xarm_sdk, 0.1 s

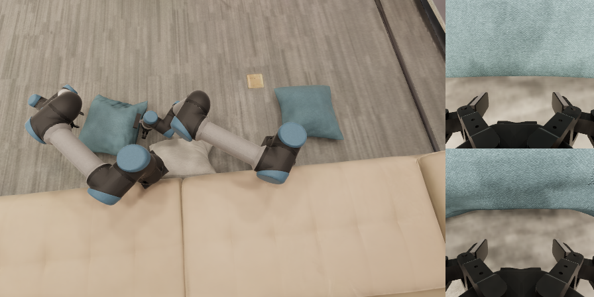R 368 431 75, 16 38 -91, 95 -32 3, 85. L 503 866 73, -9 -39 -91, -95 31 -3, 85. Camera -294 10 1534, 30 -5 -95, -15 -99 0
right.set_servo_cartesian([367.7, 431.4, 75.1, 177.8, -24.1, 72.5])
right.set_gripper_position(849)
left.set_servo_cartesian([503.2, 866.5, 72.9, -177.9, -23.7, -108.8])
left.set_gripper_position(848)

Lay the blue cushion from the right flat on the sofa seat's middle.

right.set_servo_cartesian([365.9, 439.0, 50.2, 177.8, -24.0, 72.2])
right.set_gripper_position(850)
left.set_servo_cartesian([506.7, 858.8, 49.8, -177.9, -23.7, -109.2])
left.set_gripper_position(849)
